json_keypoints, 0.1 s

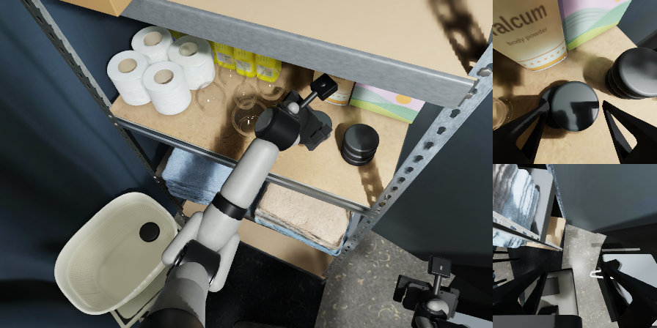R 359 -287 -219, 56 -7 -83, -13 -99 0, 89. L 649 22 44, 42 -48 -77, -75 -66 1, 89. Base. Camera 169 68 743, 45 13 -88, 14 -99 -7
{"right": {"points": [292.0, -277.9, -119.6, 366.1, -232.7, -218.8, 351.5, -341.0, -218.9]}, "left": {"points": [599.3, 79.1, 136.4, 608.6, -14.2, 44.0, 689.9, 57.6, 43.3]}, "base": [0.0, 0.0, 0.000]}

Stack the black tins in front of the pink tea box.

{"right": {"points": [292.1, -277.8, -119.7, 366.2, -232.8, -219.0, 351.5, -340.9, -219.0]}, "left": {"points": [599.6, 78.3, 134.5, 608.3, -15.6, 42.2, 690.6, 57.0, 41.3]}}
